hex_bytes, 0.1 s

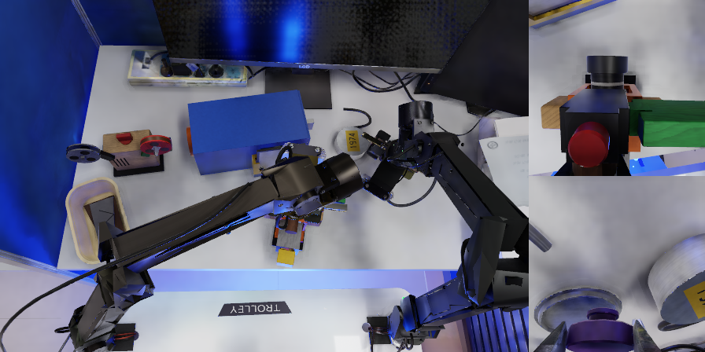R 305 808 373, 2 93 36, -86 -17 49, 42. L 76 700 218, 6 97 24, 99 -2 -17, 22. Camera 856, 2 93 37, 100 -3 0

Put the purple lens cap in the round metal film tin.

7B17D98278697997C4FFF7FA81480E826809764FFF
